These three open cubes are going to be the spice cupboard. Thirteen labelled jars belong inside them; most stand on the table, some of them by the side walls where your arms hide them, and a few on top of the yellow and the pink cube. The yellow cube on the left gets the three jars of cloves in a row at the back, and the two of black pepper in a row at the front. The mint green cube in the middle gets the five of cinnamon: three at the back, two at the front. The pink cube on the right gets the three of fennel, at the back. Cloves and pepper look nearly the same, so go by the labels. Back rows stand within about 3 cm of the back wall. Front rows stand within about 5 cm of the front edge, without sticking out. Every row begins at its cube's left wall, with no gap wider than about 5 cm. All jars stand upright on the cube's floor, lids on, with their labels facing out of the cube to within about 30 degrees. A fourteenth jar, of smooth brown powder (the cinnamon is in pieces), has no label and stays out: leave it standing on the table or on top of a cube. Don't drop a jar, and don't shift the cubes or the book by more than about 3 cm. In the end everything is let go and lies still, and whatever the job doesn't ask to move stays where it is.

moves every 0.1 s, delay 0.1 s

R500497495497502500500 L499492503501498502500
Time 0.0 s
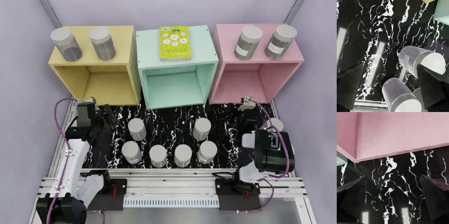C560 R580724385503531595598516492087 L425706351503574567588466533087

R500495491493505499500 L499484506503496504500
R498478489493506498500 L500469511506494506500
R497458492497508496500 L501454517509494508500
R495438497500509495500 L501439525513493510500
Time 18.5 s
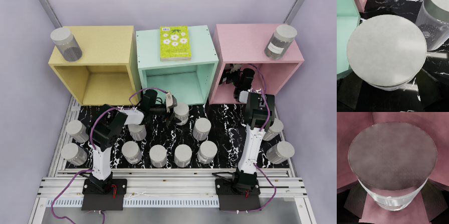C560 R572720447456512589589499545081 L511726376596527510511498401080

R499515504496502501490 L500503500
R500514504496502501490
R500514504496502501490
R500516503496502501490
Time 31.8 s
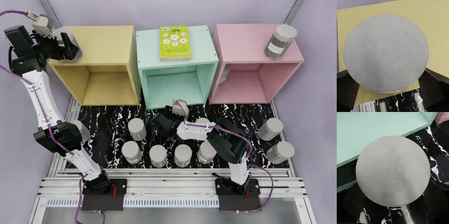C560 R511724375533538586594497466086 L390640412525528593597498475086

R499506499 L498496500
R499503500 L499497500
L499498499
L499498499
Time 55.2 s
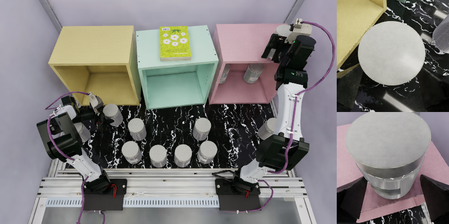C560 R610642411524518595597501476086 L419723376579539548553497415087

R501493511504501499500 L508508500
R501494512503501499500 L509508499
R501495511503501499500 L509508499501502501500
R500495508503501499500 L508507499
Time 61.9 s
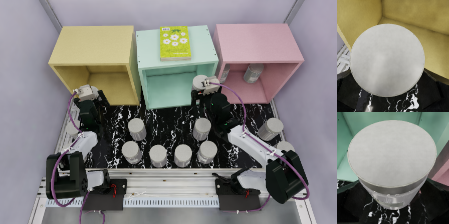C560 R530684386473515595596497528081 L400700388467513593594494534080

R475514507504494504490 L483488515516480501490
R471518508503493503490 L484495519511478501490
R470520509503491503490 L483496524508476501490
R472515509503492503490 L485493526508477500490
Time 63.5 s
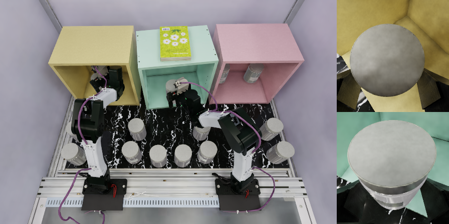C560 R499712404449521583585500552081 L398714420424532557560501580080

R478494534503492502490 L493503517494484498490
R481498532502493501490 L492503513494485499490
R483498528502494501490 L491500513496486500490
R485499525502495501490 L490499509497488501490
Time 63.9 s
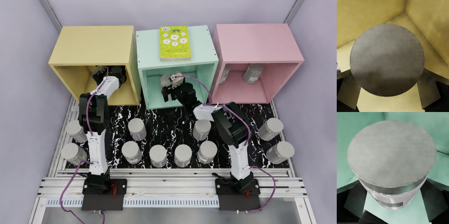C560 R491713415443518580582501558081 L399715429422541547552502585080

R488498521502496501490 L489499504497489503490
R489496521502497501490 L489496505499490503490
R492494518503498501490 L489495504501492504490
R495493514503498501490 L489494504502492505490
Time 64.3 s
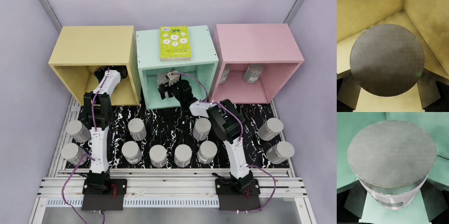C560 R487715419442518579581501559081 L400716431421545542548504587080

R497492512503498501490 L490492506503493505490
R497491512503498501490 L490490511505493505490
R496490512503498501490 L489490511505493505490
R497490512503498501490 L489491510505493505490
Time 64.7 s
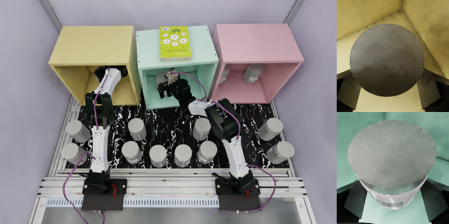C560 R486716420442518579581501559081 L400716432421546541547504588080

R497491512503498501490 L489491510505493505490
R498491511503498501490 L488492508504494505490
R499491509 L488492505504494505490
R500491507 L488493502503494506490
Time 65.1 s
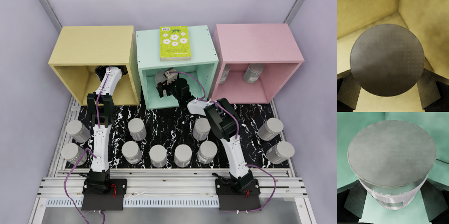C560 R485716422441517579580501560081 L400716435421546541546502589080

R500489507 L488493502503494506490
R500489507 L488492503504494506490
R500489507 L488493503504494506490
R501490506 L488493501504495505490
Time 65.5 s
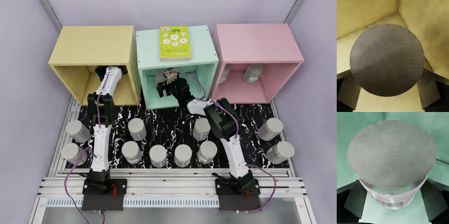C560 R485716422441517579580501560081 L400715435420545540546502589080

R501493504 L489494500503496504490
R500498502 L491494500502497503490
L494495500502498502490
L498497501
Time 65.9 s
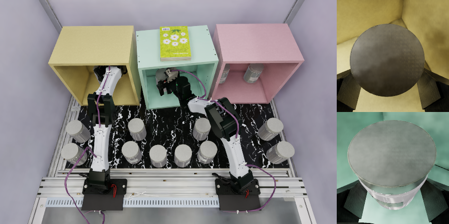C560 R485714424440515579580500561081 L397714435417542538542502591080

L501498502
L502500502
L503500501
L503500500
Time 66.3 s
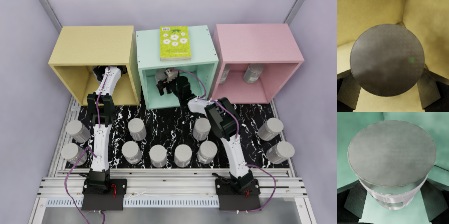C560 R485714424440515578579500561081 L397714435416540538541501591080

L502501500
L502501500
L502501500
L502501500
L502501500
hold
R495507508499501500490 L492503505
R488514517 L484506510499502500490
R483519523 L476509514
R484523523497501499490 L470511516
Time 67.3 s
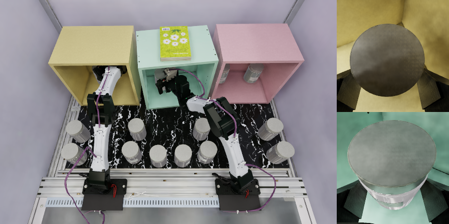C560 R482715429440513579579500561081 L395714437416540538542501591080

R487522517496501498490 L471511516
R488513513497501499490 L477508515
R490506510 L484505514
R491502508 L490503513501502499490
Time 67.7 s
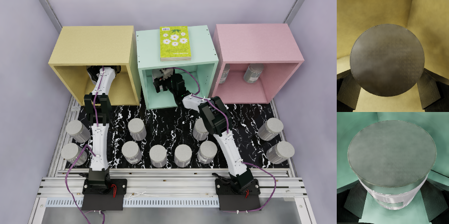C560 R479721435440516578579501561081 L386717439416540536541502591080

R492502506 L491502512
R493503503 L493503509
R494506501499500500490 L493508503
R493508501 L493511501497502498490
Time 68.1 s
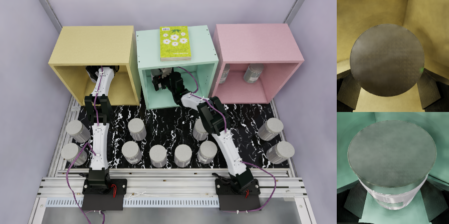C560 R478721437440515579580501561081 L384717442416538538541499591080

R493509502 L493513501497501498490
R492508502 L493514502498501499490
R493505500 L494513502
R494502498 L496510502
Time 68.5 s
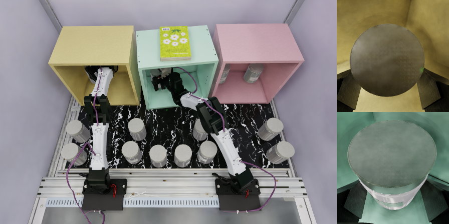C560 R477724438440516578580501561081 L382718442416539537540500591080

R495499497 L497509502
R495500497 L498510501498502499490
R495500497 L498510500497502499490
R495500497 L498509500497501499490
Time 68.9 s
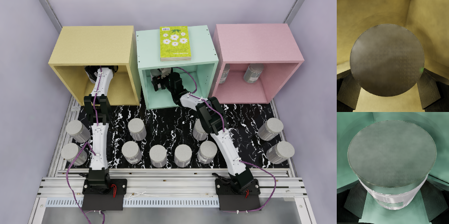C560 R477724438440516578579501561081 L382719442416539538541500591080

R496499497 L498503500
R497500498
hold
R502499501 L501497500
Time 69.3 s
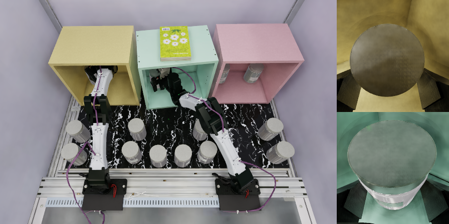C560 R475724437439516578579501561081 L381721442417540537542501591080

R502500502 L501496500
R502499501 L501497500
R502500501
R502500501
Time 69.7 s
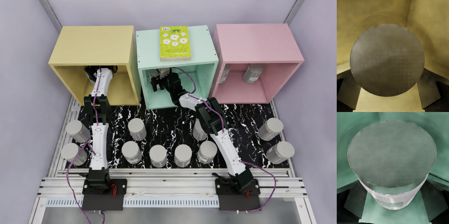C560 R475724438440516578579500561081 L381720442417540538542501591080

hold
hold
hold
hold
R501500501501500500514 L501500501501500500514
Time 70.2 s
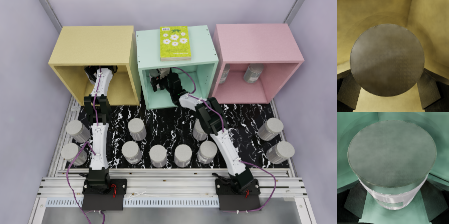C560 R475724438440516578579501561081 L381720442417541537542502591080

R501500500501500500507 L501500501501500500508
R500500500501500500507 L501500501501500500507
hold
hold
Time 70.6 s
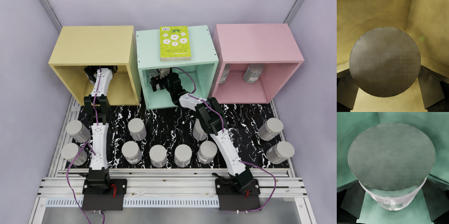C560 R475723438440515578579501561086 L381720442417540538542501591086

R501502500
R501503500
R505499495501500500500 L506501499
R509495490 L512501499500499500500
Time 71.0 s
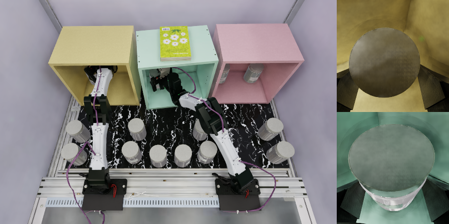C560 R475723438440514579579501561086 L381720443417540538542501591086

R515493481501500501500 L519499494
R520489473 L525496489501498500500
R522474471503500502500 L536495485
R522462473505500503500 L542487483
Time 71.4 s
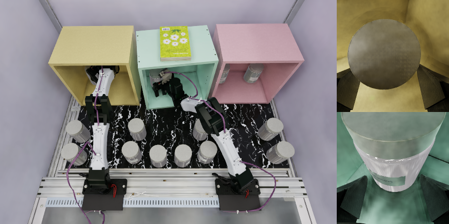C560 R480730430440520578579501561086 L387725441417542536541503591086

R521461476505501503500 L536470490505501500500
R520468476503501501500 L526462493507503501500
R518475471500503499500 L514463491507505501500
R517481465497504497500 L509467492508508501500
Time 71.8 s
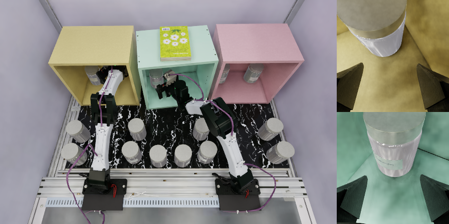C560 R485722423441517579580501560086 L399723438419542541546502589086

R514479458496505495500 L506471494508511502500
R511475455495506495500 L509473497508515501500
R504480461495504495500 L509474503508513500500
R503484459494503495500 L511475500507517500500
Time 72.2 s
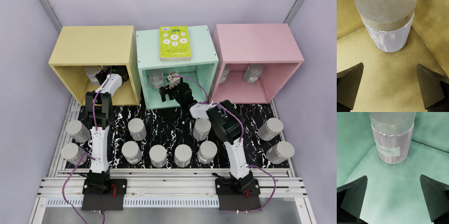C560 R489714413446520581583499556086 L399722432422540548553502585086

R506491458492504495500 L512476495507521501500
R511502461491504494500 L511480491505520501500
R510498458491504494500 L512478490505523501500
R510494456492504495500 L514476492507525501500
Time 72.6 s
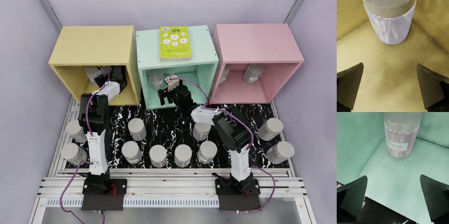C560 R489709404448524582584498554086 L401721428430539559565502576086

R511497460492503496500 L513481490505523501500
R513496457492503496500 L513483487505524501500
R515496456493503496500 L513482488505525501500
R516503460492503496500 L510485488505522501500
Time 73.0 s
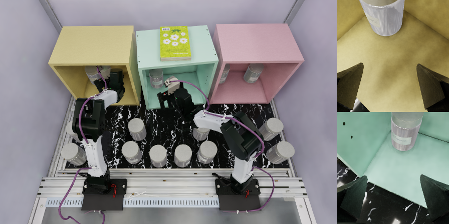C560 R491704394451527583585498552086 L405722420443539572579503561086

R516502456492503496500 L510484487505523501500
R518501455492503496500 L511483487506525501500
R518506460492503495500 L511486488504523501500
R519506457492503495500 L511487485504524501500
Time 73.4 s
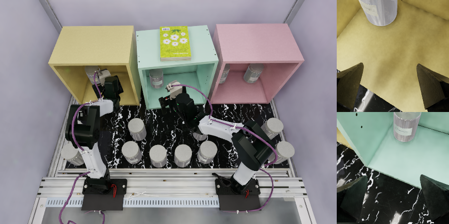C560 R494700383452530582586499551086 L406723412457540581589504545086

R521506457493503495500 L513485486505526501500
R520512461492503495500 L513488486504523500500
R522511457492503495500 L514489483504524500500
R523509456492504495500 L516487484505526500500
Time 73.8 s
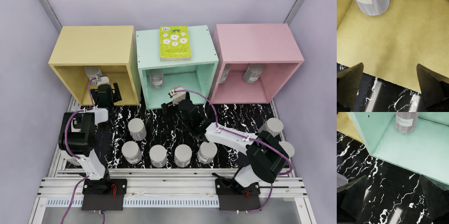C560 R497696373453532583587500549086 L408723406473541587596504528086

R522514460492503494500 L516490485504523501500
R523514458492503494500 L516490482504525501500
R525514458492504494500 L518489482504527500500
R524519462492504493500 L516491483504524500500
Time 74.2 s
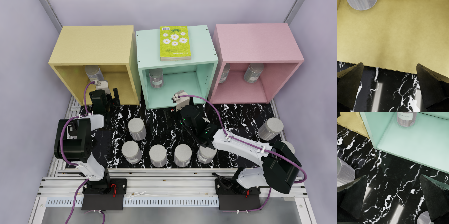C560 R501693363454534582588501548086 L410723399489541590599504510086

R525518458492504493500 L517491479504526500500
R527518458493505493500 L519491478504528500500
R525521463493505492500 L518493479503525500500
R527521460493505492500 L518493477503526500500
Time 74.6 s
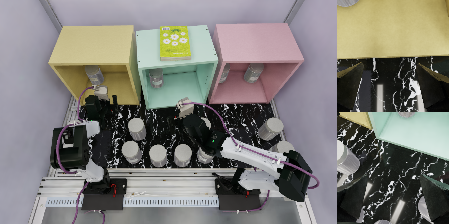C560 R505691351455536582588502548086 L412723392506540591600503492086

R529521460493506491500 L521496473502528500500
R528523465493506491500 L520500474500525499500
R530523463494506491500 L520501470499526499500
R532524463494508491500 L523501468499528498500
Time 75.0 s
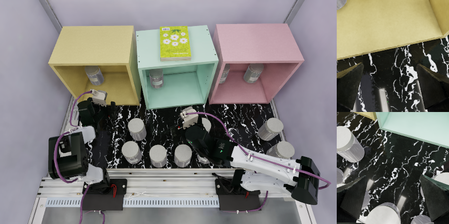C560 R508690341456538582589503546086 L414721386522539589597504474086

R529525468494507491500 L521502471499525498500
R531525465495507491500 L522502467498526498500
R533524465496508491500 L524502465498528497500
R530523470497507491500 L522502469498525497500
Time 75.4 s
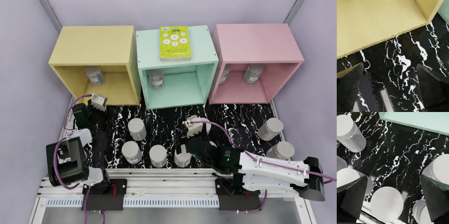C560 R511691330458541581590504544086 L417721379538540583590504457086

R530523468497507492500 L522500466498526497500
R532522470498508492500 L525499464499528496500
R529519477499508493500 L521497470499523496500
R526516475499506494500 L523491472501525495500
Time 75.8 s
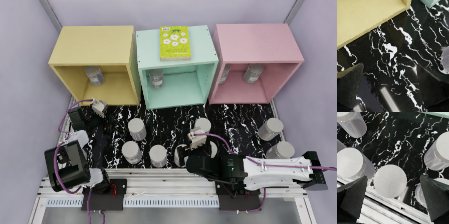C560 R515695317458545579589504545086 L420724370553543573581501441086

R525514479500507495500 L525486473502527495500
R524516475500506495500 L528481471502530495500
R522518472500505494500 L530481467502531494500
R523520477501506494500 L535482465500532493500
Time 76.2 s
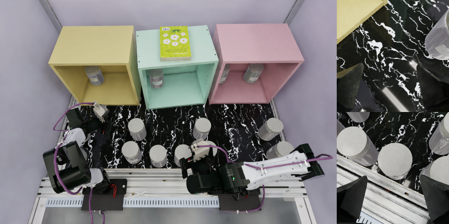C560 R517699309458548577589507545086 L424722365565543563569503427086

R523518481502506494500 L537484463499532492500
R521512492504506495500 L531487471498524491500
R519510495505505496500 L530485473498522491500
R516508497505504496500 L531483476499521491500
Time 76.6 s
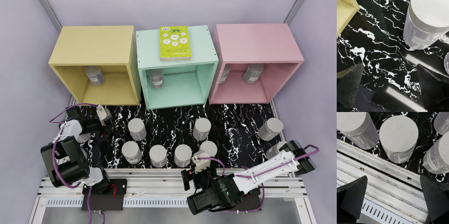C560 R519705299461553575590507542086 L429721357578546543547504412086

R514507496506502495500 L529481481499519490500
R512508498507501494500 L527481484499517490500
R512507501507501494500 L525482486498514490500
R511506502507500494500 L523482488498511490500
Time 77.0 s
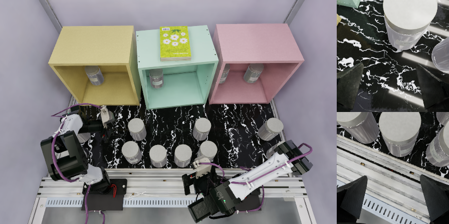C560 R519708295461553575591508542086 L434719354584546529531503405086

R511506503507499493500 L521483490498509490500
R512505506507499493500 L517484492498506490500
R513506510508499492500 L516485495497505491500
R513507513508500492500 L516485498497505491500
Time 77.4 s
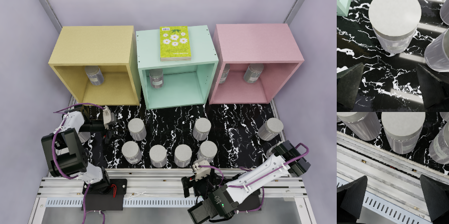C560 R519709294460553575590509542086 L437719352586546522524503403086

R513509515508499491500 L516484499497505491500
R514509515509499490500 L514486499497504491500
R516509514509499490500 L512486497497502491500
R516507514509499490500 L511487497497500491500
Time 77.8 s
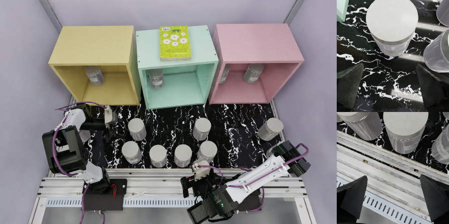C560 R518710293459553574590510542086 L439718352587546518518503402086

R517506514509499490500 L510486497497500492500
R517506514509499490500 L510486498497500492500
R517506514509499489500 L510486498497499492500
R516505513509500490500 L509487498497499492500
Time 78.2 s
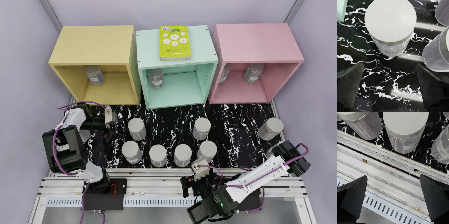C560 R518711294460553575590508543086 L439718352588545517518503402086

R512501511507500492500 L508490498497499493500
R509500508505500495500 L505493498498499494500
R505499505503500497500 L503496499499499497500
R502499502
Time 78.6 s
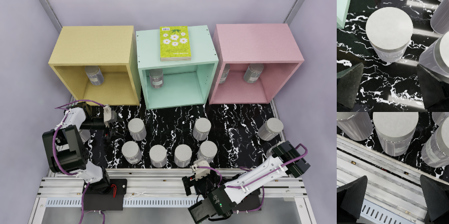C560 R522712297464551578590499543086 L442715351590540517519499402086

hold
hold
R498499499
R498499498
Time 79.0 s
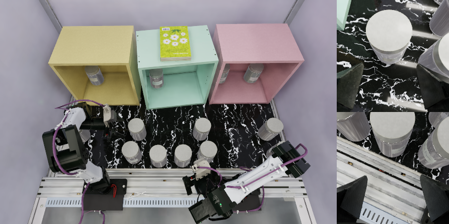C560 R522712297464551578590497543086 L442714351590539517519499402086

R498499498
R498499498
R498499498
R498499499
R498499499
R498499498
R498499498
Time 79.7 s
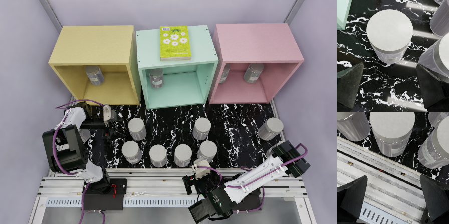C560 R522712297464551578590497543086 L442714352590539517519500402086

R498499499 L500502499
R499499499 L500502499
R499499499 L500502498
R498499499 L500502498
